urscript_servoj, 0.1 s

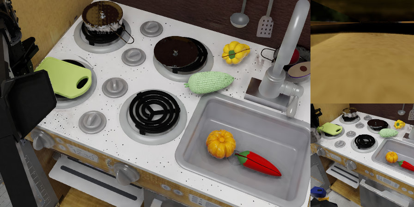R joints 45 45 -31 1 76 -46, 320 319 139, -1 -2 -100, 100 0 -1, 6. Camera -5 -86 672, 55 24 -80, 41 -91 0
servoj([0.7799, 0.7880, -0.5372, 0.0242, 1.3346, -0.7997])
rq_move(229)

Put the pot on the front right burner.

servoj([0.7808, 0.7534, -0.5062, 0.0228, 1.2984, -0.7990])
rq_move(255)
